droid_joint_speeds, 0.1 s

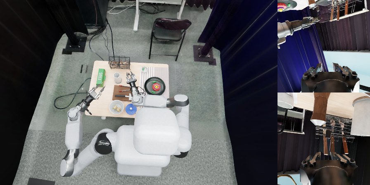R joints -2 77 -71 86 -123 -10 -63, 615 143 187, 95 32 -6, -32 94 -14, 30. L joints 100 -49 -63 -109 128 19 -50, 403 312 346, 74 -64 19, 61 77 21, 32. Camera -21 28 1351, 35 1 -94, 5 -100 1

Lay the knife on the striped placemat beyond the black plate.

[-0.03, 0.19, 0.03, -0.19, -0.05, -0.01, -0.12, 0.64, 0.00, 0.00, 0.00, 0.00, 0.00, 0.00, 0.00, 0.62]
